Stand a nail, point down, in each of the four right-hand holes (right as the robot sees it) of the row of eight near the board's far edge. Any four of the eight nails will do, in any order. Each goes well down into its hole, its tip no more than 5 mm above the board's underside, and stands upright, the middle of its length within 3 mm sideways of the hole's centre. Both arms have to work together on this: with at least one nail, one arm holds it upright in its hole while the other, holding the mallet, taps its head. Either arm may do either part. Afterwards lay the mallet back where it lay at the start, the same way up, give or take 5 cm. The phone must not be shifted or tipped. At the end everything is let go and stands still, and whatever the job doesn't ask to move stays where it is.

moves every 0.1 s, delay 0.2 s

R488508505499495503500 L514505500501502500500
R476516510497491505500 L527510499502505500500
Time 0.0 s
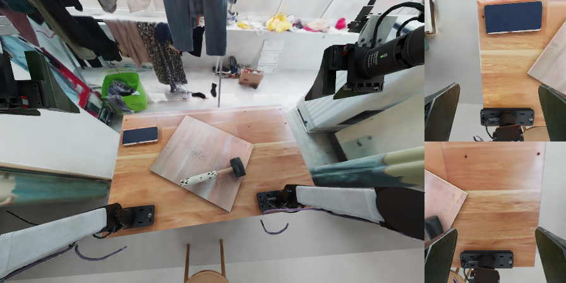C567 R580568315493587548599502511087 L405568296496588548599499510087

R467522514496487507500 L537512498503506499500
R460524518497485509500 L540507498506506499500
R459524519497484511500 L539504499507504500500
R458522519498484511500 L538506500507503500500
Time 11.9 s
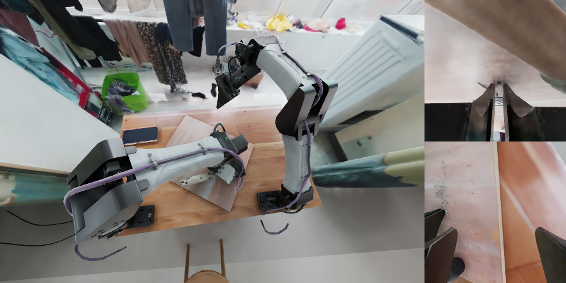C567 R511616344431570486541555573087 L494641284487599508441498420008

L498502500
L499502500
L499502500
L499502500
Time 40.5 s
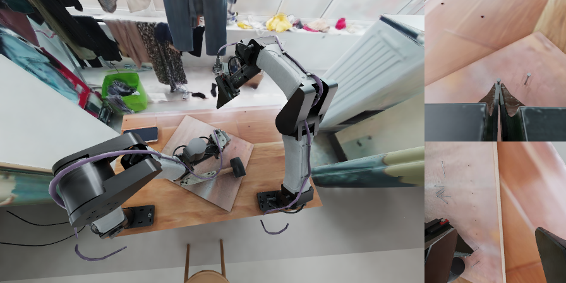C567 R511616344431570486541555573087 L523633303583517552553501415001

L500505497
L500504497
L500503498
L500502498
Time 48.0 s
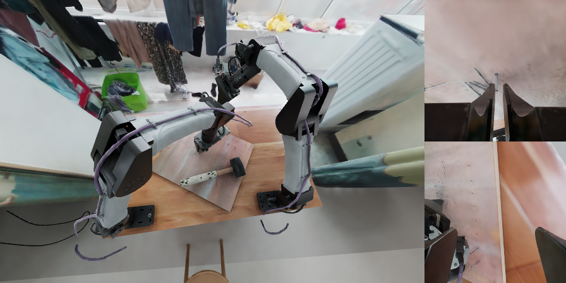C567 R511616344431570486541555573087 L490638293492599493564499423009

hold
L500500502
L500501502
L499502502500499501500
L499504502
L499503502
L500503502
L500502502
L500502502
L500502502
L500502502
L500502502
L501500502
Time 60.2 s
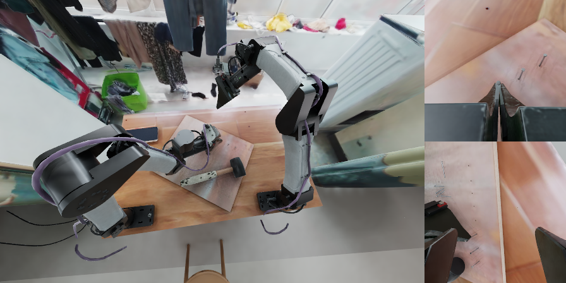C567 R511616344431570486541555573087 L515633306588518544545500411001

L501508502
L501507501
L501504501
hold
hold
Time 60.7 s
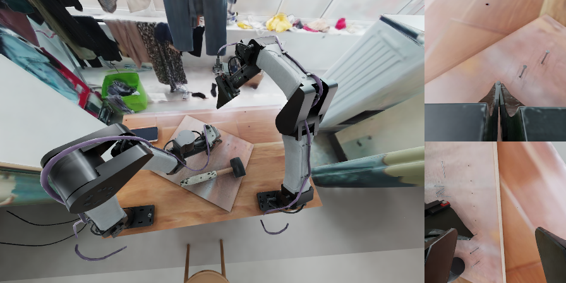C567 R511616344431570486541555573087 L515635306588519544545500411001

hold
L501498501500500500514
L501495501500500500512
L493490499499498500509
L485486496498497500500
L482484495492492500500
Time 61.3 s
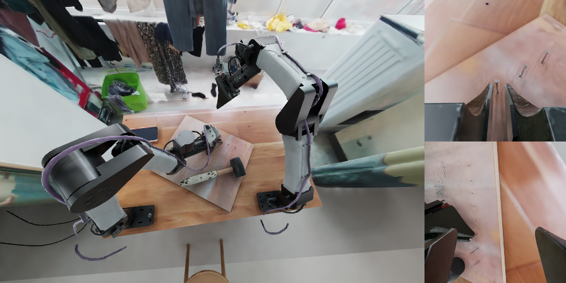C567 R511616344431570486541555573087 L515635306588519544545500411013

L481482496487486499500
L481485501484481499500
L479492501481478500500
L477499500478477501500
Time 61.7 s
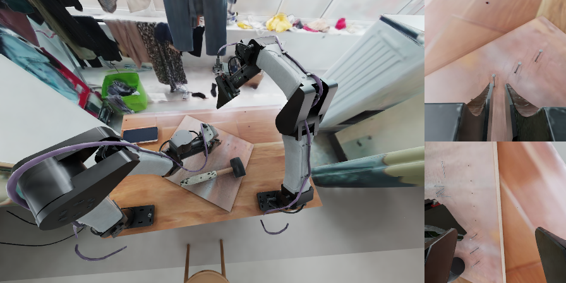C567 R511616344431570486541555573087 L512631304586521547549494413012

L477501498477477501500
L476501498477476501500
L475501498478476502500
L475501498478476502500
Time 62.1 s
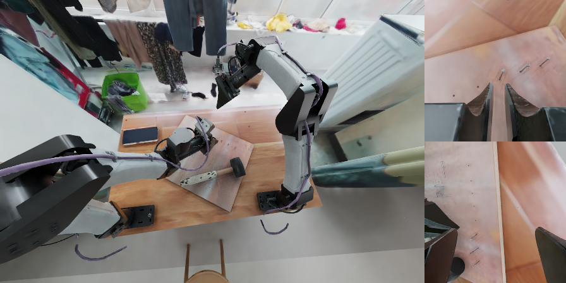C567 R511616344431570486541555573087 L508629305576530557564478426012

L475499499478476502500
L476497501479476501500
L477494502480475500500
L476493502480475500500
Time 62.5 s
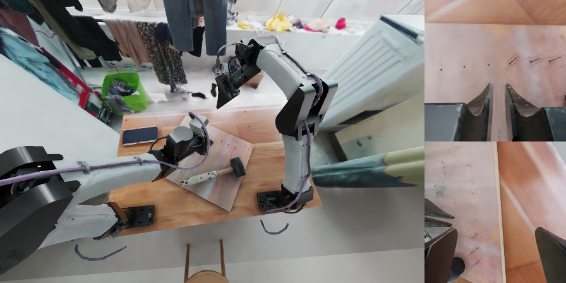C567 R511616344431570486541555573087 L502630303564545563577465447012

L475494501480475501500
L474494501480476501500
L473495501481476501500
L471496501481475502500
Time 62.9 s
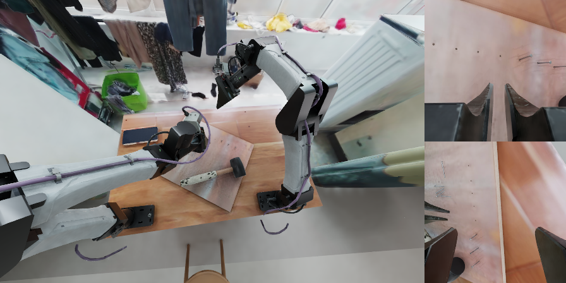C567 R511616344431570486541555573087 L498630303552557564585456471012

L470495502481475502500
L471494501481475502500
L470495501481475502500
L470497499480476502500
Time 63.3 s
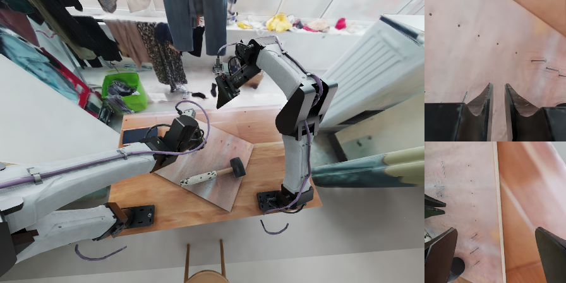C567 R511616344431570486541555573087 L493630304538571560588453500012

L469500498479476503500
L470503497479476503500
L471507494478477504500
L472510491476478504500
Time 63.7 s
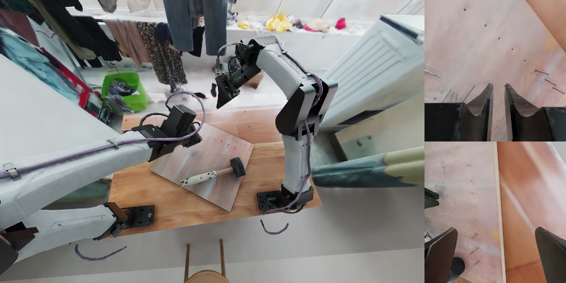C567 R511616344431570486541555573087 L488628306529579555585453523012

L473510491476478504500
L474509490476478503500
L475509489476478503500
L476509487475479503500
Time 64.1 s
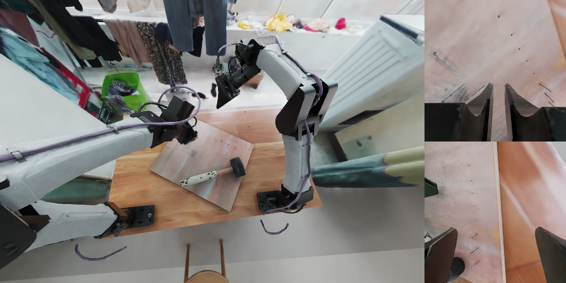C567 R511616344431570486541555573087 L483629308518588544578460549012

L477508487475479503500
L478508486475479502500
L479508484474479502500
L480508483474479503500
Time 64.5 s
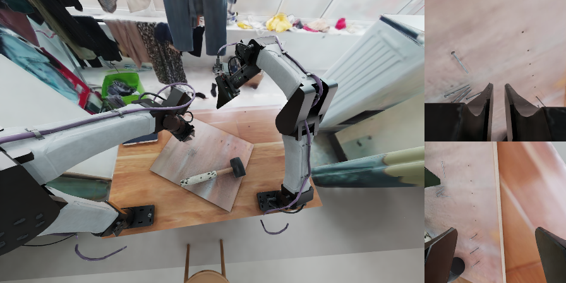C567 R511616344431570486541555573087 L478631309512595530565470570012

L481508483473479503500
L483508482479484503500
L484507481484490503500
L486507480488494503500
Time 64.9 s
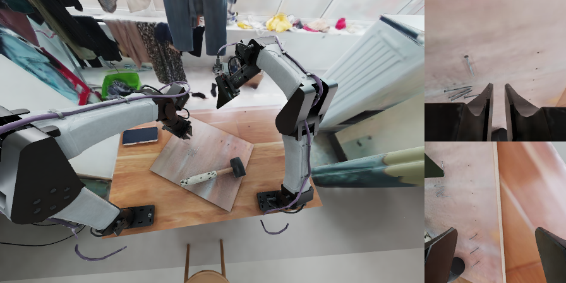C567 R511616344431570486541555573087 L475634310509599513550484585012

L487508482490496504500
L486511483491497504500
L485511483491497504500
L486510483491498504500
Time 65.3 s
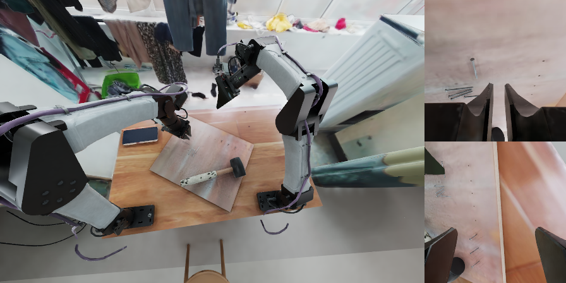C567 R511616344431570486541555573087 L474635310509599509545488589012

L487508484492498504500
L489508483492499504500
L489506484493499504500
L489506484493499504500
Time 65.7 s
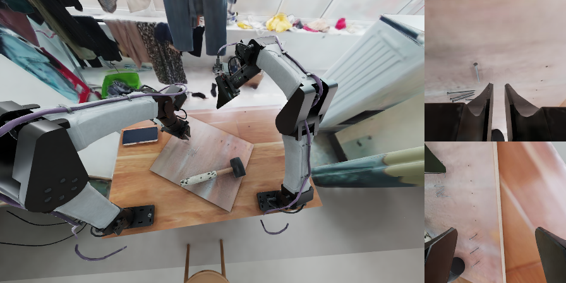C567 R511616344431570486541555573087 L474636310509599507544489589012

L489506485493499504500
L491504487494499503500
L494502491496499502500
L497501494498500502500
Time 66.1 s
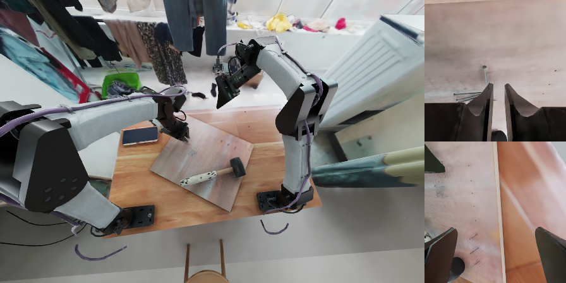C567 R511616344431570486541555573087 L472637307508600504544493590012

L499500497
hold
hold
hold
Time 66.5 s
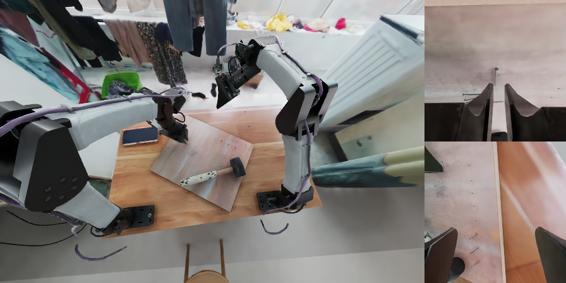C567 R511616344431570486541555573087 L471638305506600501543497590012

hold
L500501501500500500500
L500503500
L500505500499500501500
L500507499
L500509499498500501500
L499510499497500501500
L499508500
L500505501
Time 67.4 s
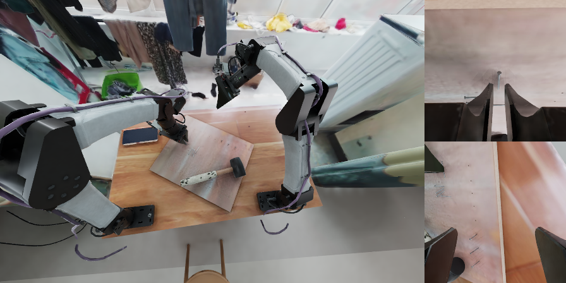C567 R511616344431570486541555573087 L470640305505600499543499590012

L501501501
L501502501
L501501501
L501501501
L501501501
L501502501
L501501501
L500501501
L500501502
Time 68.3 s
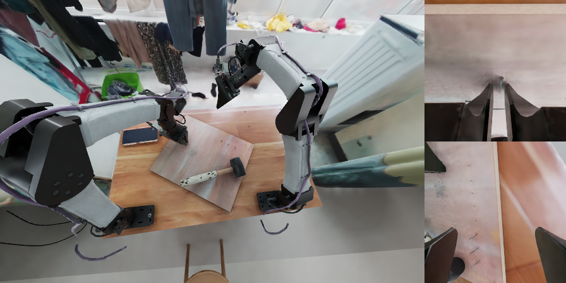C567 R511616344431570486541555573087 L470641304505600497543501590012

L500501501
hold
hold
L500501501501500500488
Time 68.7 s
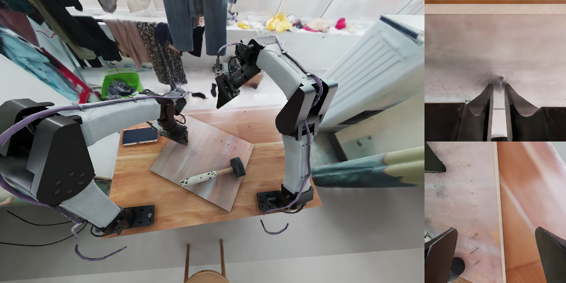C567 R511616344431570486541555573087 L470641304504600497543501590012

L501501501501500500488
hold
L499500499
L499496500501500500500
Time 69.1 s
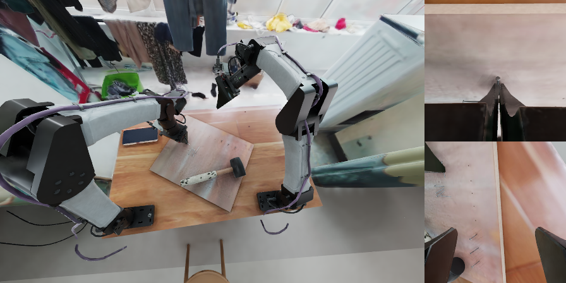C567 R511616344431570486541555573087 L471641305505600498543500590001

L500492501502500499500
L501485503504500498500
L502478505507500497500
L502478505507500497500
L502478504506500497500
L502479504506500497500
L502480504506500498500
L502480504506500498500
L502480504506500498500
L501482504505500498500
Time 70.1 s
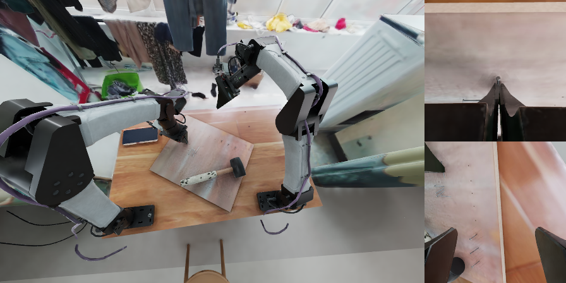C567 R511616344431570486541555573087 L471640305505600498543499590001

L500488502503500499500
L500496500
hold
hold
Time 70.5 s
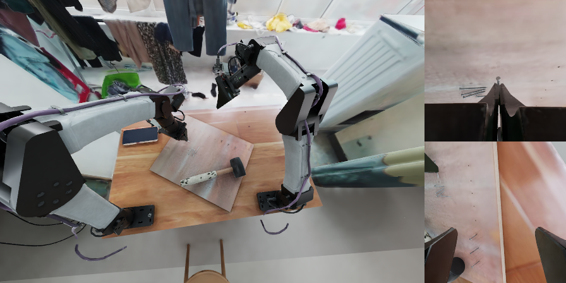C567 R511616344431570486541555573087 L471635306508600504543493590001

hold
L500497501506505501500
L502492502512511502500
L504488505518516502500
L510485510523519501500
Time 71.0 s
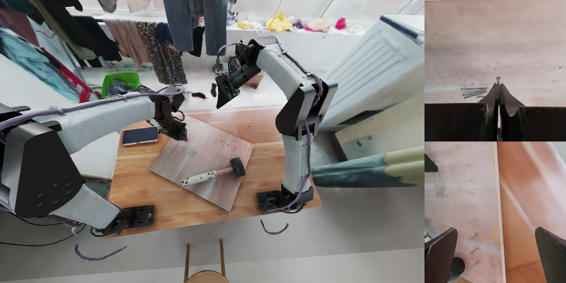C567 R511616344431570486541555573087 L470635306506600504544494590001

L512485514524520501500
L513487515525520501500
L514487517525521501500
L516486517526521501500
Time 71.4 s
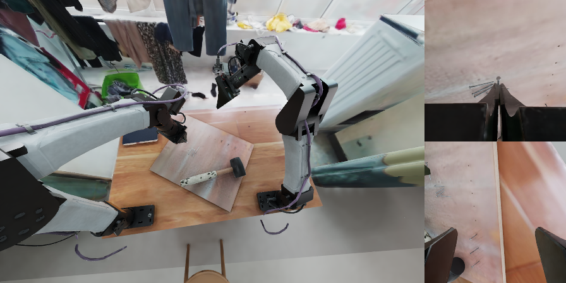C567 R511616344431570486541555573087 L471631304506598519558482579001

L518485519527521501500
L520484519527520501500
L522483520527520501500
L523482521528520500500
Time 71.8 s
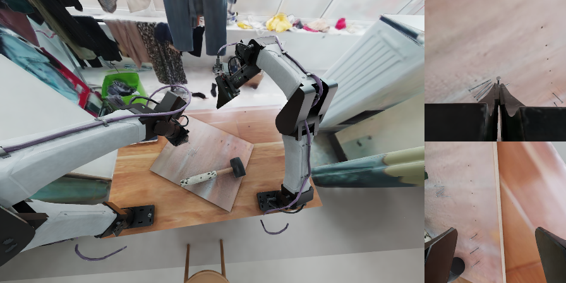C567 R511616344431570486541555573087 L474629304508593535573470562001

L524482521528520500500
L524481520529520499500
L526480521529520499500
L527478520529520499500
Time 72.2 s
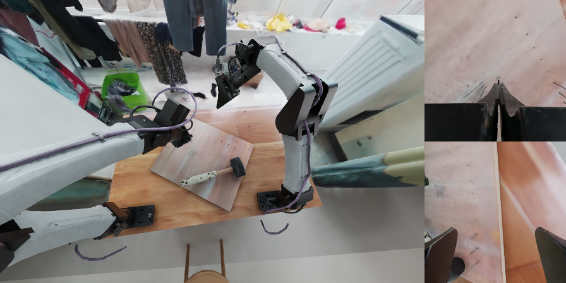C567 R511616344431570486541555573087 L478627305515584552585462536001

L529477521530520498500
L530476520530521498500
L530476519531521498500
L531474519531521497500
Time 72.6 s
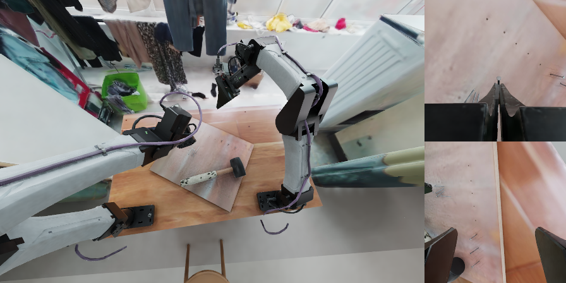C567 R511616344431570486541555573087 L482627305524575561590460515001

L532473518531521496500
L533471517531521495500
L534471515531522495500
L535473513531523495500
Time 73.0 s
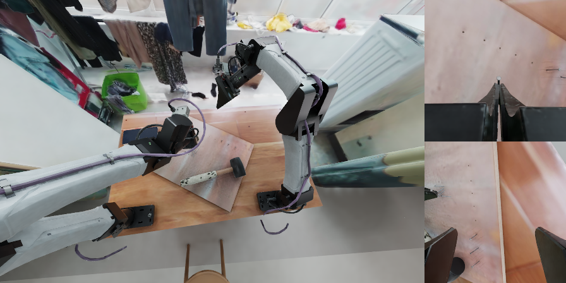C567 R511616344431570486541555573087 L487626307535561571592463486001

L535477511530523496500
L535481509529523496500
L534484507529524496500
L533483506529524496500
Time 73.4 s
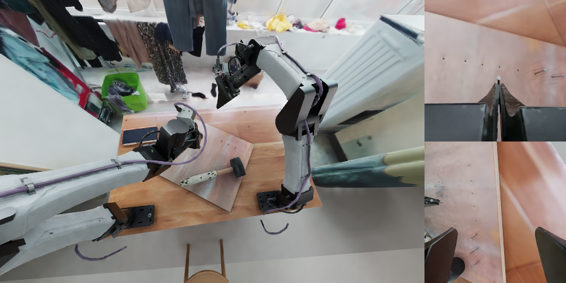C567 R511616344431570486541555573087 L492625308547548574588469465001

L533481504530525496500
L531480504531525495500
L529481503531525495500
L527482501531524495500
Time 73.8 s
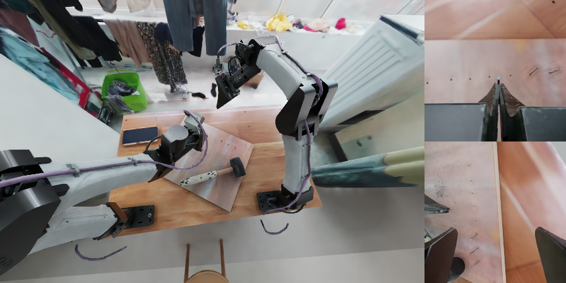C567 R511616344431570486541555573087 L498627309560536571579479443001

L524482501531524495500
L521483501531524495500
L519488502525518495500
L517492501520513494500
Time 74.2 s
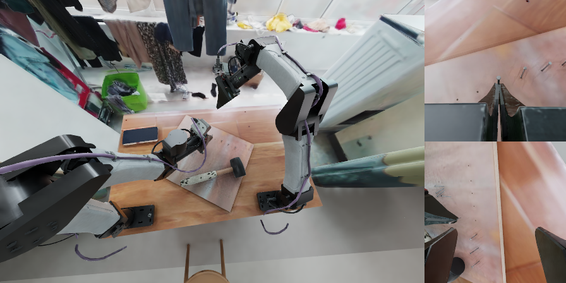C567 R511616344431570486541555573087 L504629308576523561563495423001

L516492501515509493500
L515491502513506493500
L514488503512505493500
L514486505511504492500
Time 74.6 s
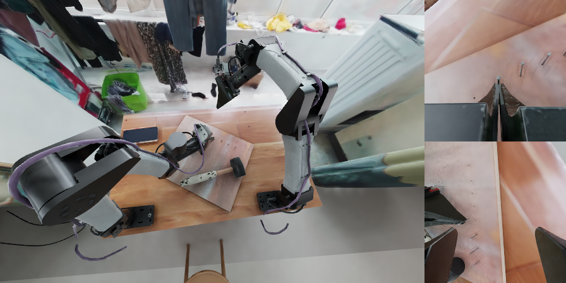C567 R511616344431570486541555573087 L505634308580520557558501418001

L511487506510504493500
L509490505508503494500
L507492505507503495500
L506493504506503496500
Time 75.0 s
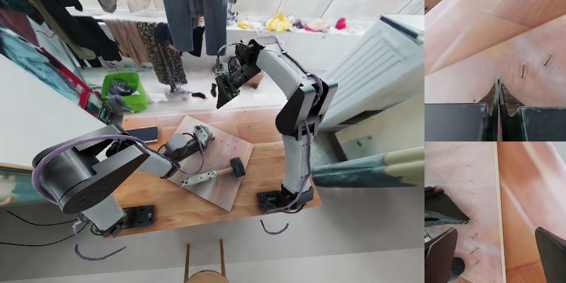C567 R511616344431570486541555573087 L506635309580517557557503418001

L506493504506503496500
L507494503506503497500
L507494502506503497500
L507493503506503496500
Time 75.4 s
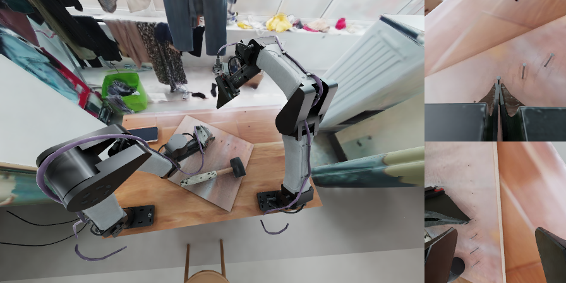C567 R511616344431570486541555573087 L506635309581516557557503418001

L507493503505503496500
L507493503505503496500
L506493502505503497500
L504492501504502497500
L503491501504502497500
L503491501503501497500
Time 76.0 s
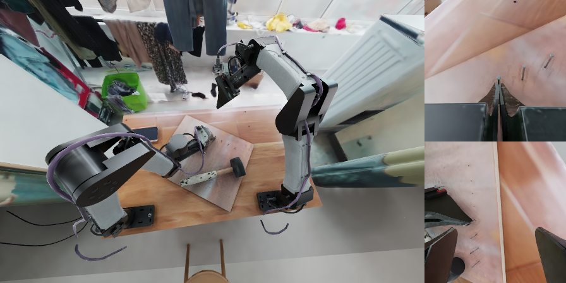C567 R511616344431570486541555573087 L507635309582514556556504417001

L502493502503500498500
L500495502
L500498501
hold
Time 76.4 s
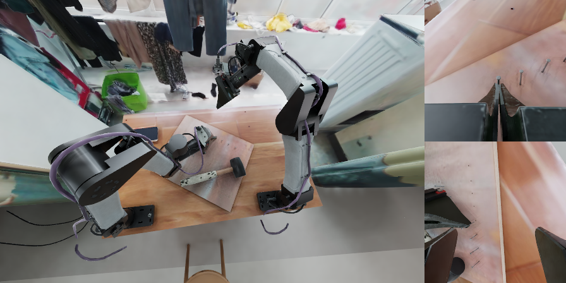C567 R511616344431570486541555573087 L508633309583511555555505417001

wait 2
L499503500
L499505500498500501500
L499505500
L499504500
L499504500
L499504500
L499504500
L499504500
L499504500
L499504499
L500503499
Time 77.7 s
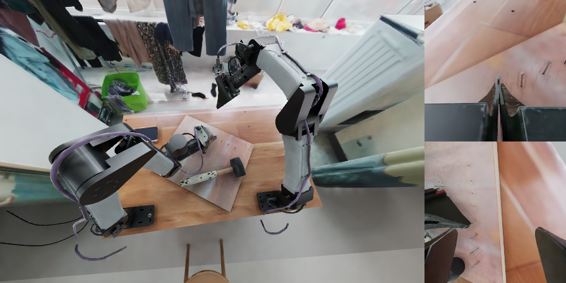C567 R511616344431570486541555573087 L508633310583511555555505417001

L500502499
hold
hold
hold
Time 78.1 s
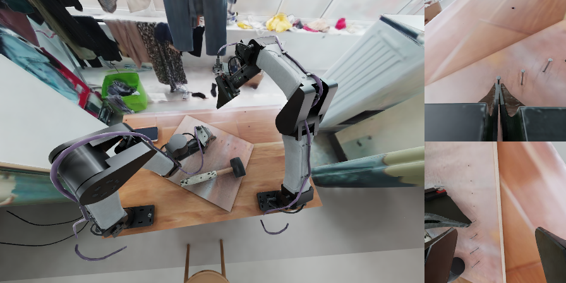C567 R511616344431570486541555573087 L508634310583512555555505417001

hold
L500501500
L500502500
L500502500
L500501500500499500500
L500501500
L500502500500499500500
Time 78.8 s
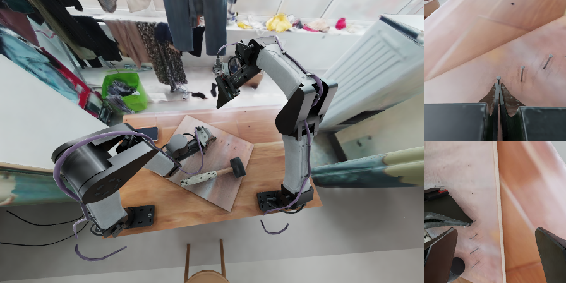C567 R511616344431570486541555573087 L508636309583513555555504416001

L500503501
L500502501
hold
L500498501
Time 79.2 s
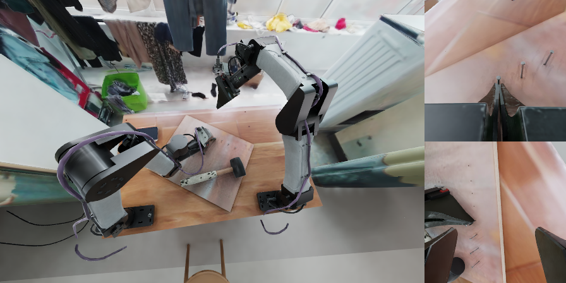C567 R511616344431570486541555573087 L508637309583514555555504416001

L500497501
L500497501
L500498501
L500498501
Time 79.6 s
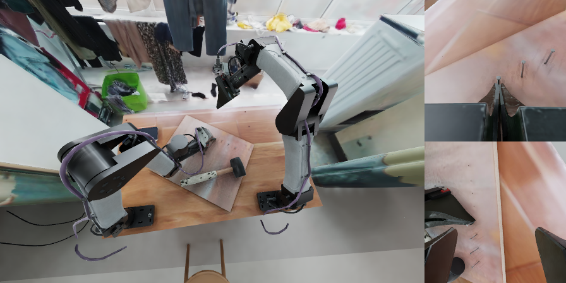C567 R511616344431570486541555573087 L508637309582514555555504416001

L500498501
L500498501
L500498500
L500498500
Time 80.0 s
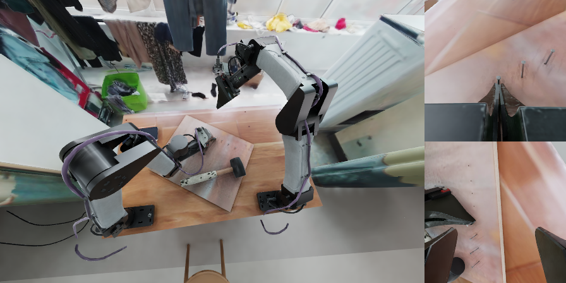C567 R511616344431570486541555573087 L508637309583514555555504416001

hold
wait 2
R501497494504494498460
R503494489509488496460
R506489476512483494465
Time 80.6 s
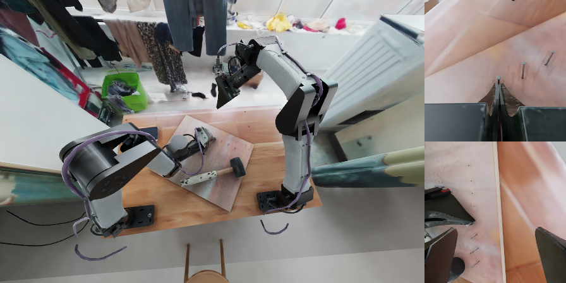C567 R511616344431570486541555573079 L508637309582513555555504417001

R508483463515479493488
R506480467512483495493
R507476467514484496500
R509480466514485496500
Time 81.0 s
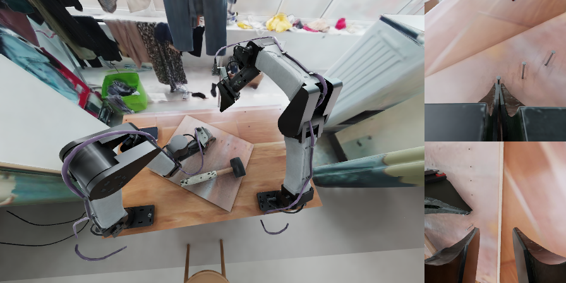C567 R512616337436575481533549581036 L508637309582513555555504417001

R512487461512486495500
R509486463515485496500
R507487464516485497500
R508490465516486497500
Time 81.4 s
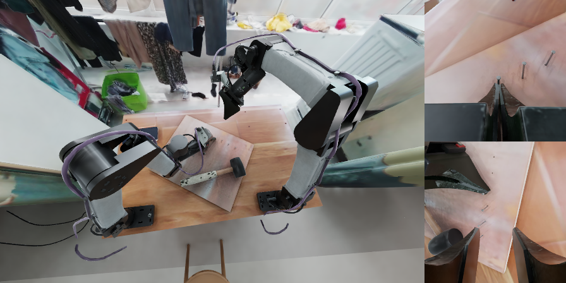C567 R515612324442578478523542588036 L508637309582513555555504417001

R507494465516486498500
R508497465516486498500
R507500466515487497500
R507502467515486497500
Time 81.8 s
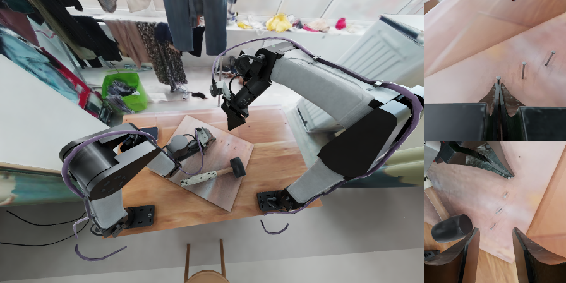C567 R518610310447582478511533594036 L508637309582513555555504417001

R506506467515487497500
R507508468515487498500
R506511469515487498500
R505512471516487498500
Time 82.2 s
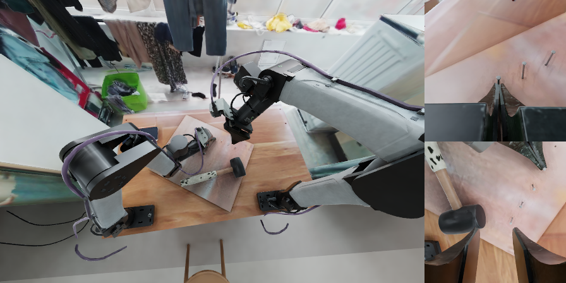C567 R521612293454586478498524597036 L508637309582513555555504417001

R504514472516487498500
R503516475516487498500
R501516481515488498500
R499515487515490499500
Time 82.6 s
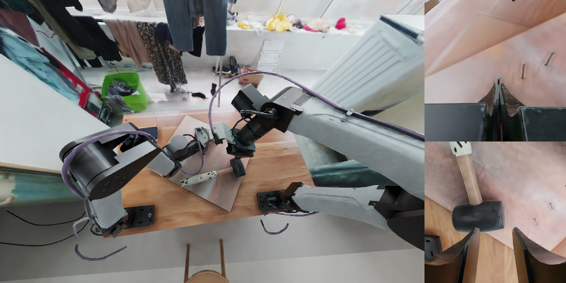C567 R523616282459589479486516598036 L508637309582513555555504417001

R499513492513492499500
R499507499511495500500
R497505502509497501500
R496506503508498501500
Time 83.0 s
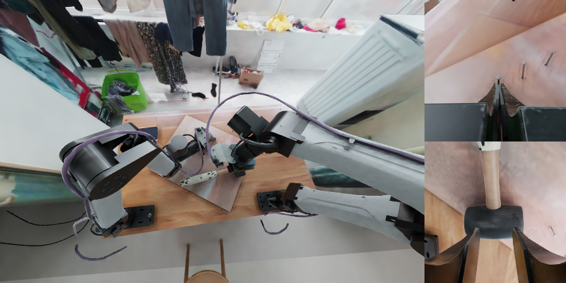C567 R524621274464591482475509596036 L508637309582513555555504417001

R497508500508498501500
R497507500507498501500
R497505501507499501500
R496505502507499501500
